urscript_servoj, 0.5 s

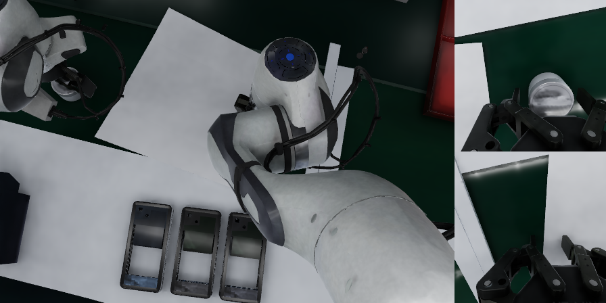R joints 22 40 3 -102 -2 142 35, 598 -34 14, 0 0 -100, 18 98 0, 46. L joints 7 31 1 -118 0 149 18, 583 389 16, -1 0 -100, 19 98 0, 88. Camera 346 -15 898, 20 5 -98, 24 -97 0
servoj([0.3780, 0.6980, 0.0460, -1.7778, -0.0404, 2.4792, 0.6092]) # right
rq_move(123) # right
servoj([0.1227, 0.5390, 0.0157, -2.0628, -0.0046, 2.6044, 0.3134]) # left
rq_move(1) # left

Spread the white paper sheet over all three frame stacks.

rq_move(125) # right
servoj([0.1228, 0.5250, 0.0174, -2.0666, -0.0137, 2.5949, 0.3229]) # left
rq_move(0) # left
